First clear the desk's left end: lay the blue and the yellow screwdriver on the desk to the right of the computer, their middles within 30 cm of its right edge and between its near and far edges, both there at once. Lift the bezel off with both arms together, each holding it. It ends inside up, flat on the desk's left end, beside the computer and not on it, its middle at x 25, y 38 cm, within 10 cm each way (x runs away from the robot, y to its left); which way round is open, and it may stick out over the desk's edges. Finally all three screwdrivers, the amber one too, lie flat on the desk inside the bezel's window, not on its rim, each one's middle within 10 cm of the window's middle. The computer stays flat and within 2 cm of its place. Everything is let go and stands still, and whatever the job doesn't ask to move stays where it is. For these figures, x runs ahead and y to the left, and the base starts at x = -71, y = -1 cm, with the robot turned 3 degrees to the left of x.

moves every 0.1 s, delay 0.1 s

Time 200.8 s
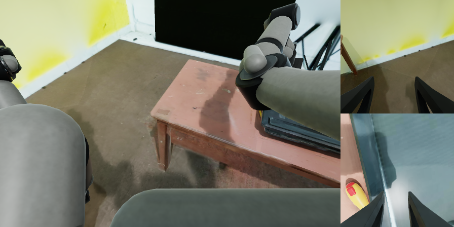C548 R602598377535593512582476447029e543544310 L368557362432522571573509567050e446591276

R477498507499496501500e493493499
R497497503
R503497501
R501498501
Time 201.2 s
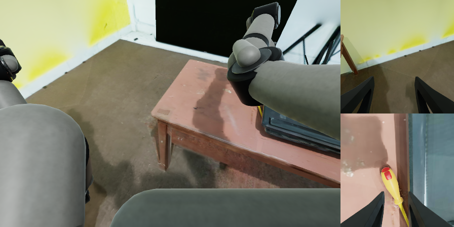C548 R592599380532594512585477453029e538541309 L368557362433522571573509567050e446591276

R500498501
R500498501
hold
R500498501
R500498501
R500498501
R500498501
R500498501
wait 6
R498502501
R497504502
R497506502
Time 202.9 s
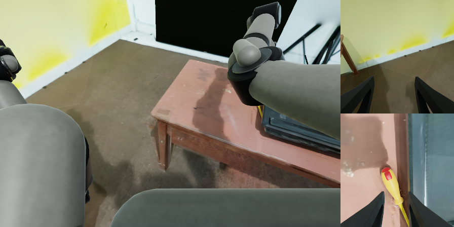C548 R591599380532594512585477453029e539541309 L368557362433522571573509567050e446591276

R498505501e501493499
R499505501e501491499
R499503502
R501501503
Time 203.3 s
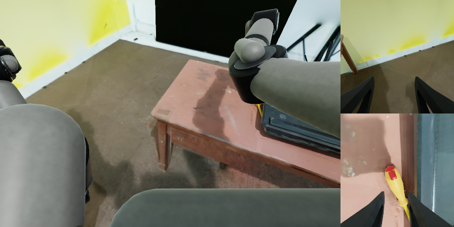C548 R590602380531594511585477453029e539540309 L368557362433522571573509567050e446591276

R500505501500499500506
R500507501500499500506
R501507501e503494500
R502508500e503493500
